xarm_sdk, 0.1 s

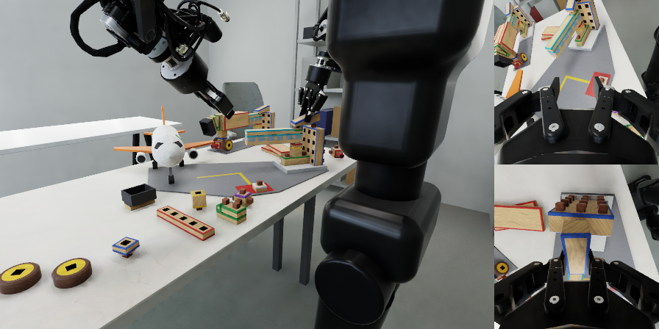R 315 -245 176, 21 10 -97, -85 51 -13, 32. L 318 142 234, 14 -81 -57, -92 10 -37, 50. Camera -131 587 296, 62 -73 -29, -77 -64 0
right.set_servo_cartesian([315.0, -244.6, 175.6, -172.4, 11.0, -119.3])
right.set_gripper_position(307)
left.set_servo_cartesian([317.5, 141.9, 233.6, -147.1, -47.3, -121.4])
left.set_gripper_position(486)

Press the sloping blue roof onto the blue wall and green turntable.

right.set_servo_cartesian([315.0, -244.6, 175.6, -172.3, 10.9, -119.3])
right.set_gripper_position(5)
left.set_servo_cartesian([317.4, 141.6, 233.5, -147.2, -47.3, -121.4])
left.set_gripper_position(501)
